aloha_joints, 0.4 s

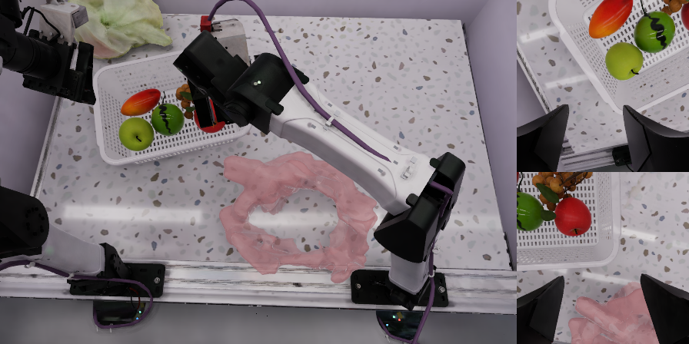R joints 55 112 115 -60 25 32, 313 48 224, 63 16 -76, 26 -97 1, 85. L joints 13 95 99 -72 11 26, 338 359 224, 40 -10 -91, -26 -96 0, 63. Camera -26 -13 798, 34 2 -94, 3 -100 -1
[0.223, 1.661, 1.725, -1.263, 0.194, 0.451, 0.73, 0.965, 1.952, 2.015, -1.048, 0.436, 0.562, 0.98]

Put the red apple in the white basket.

done
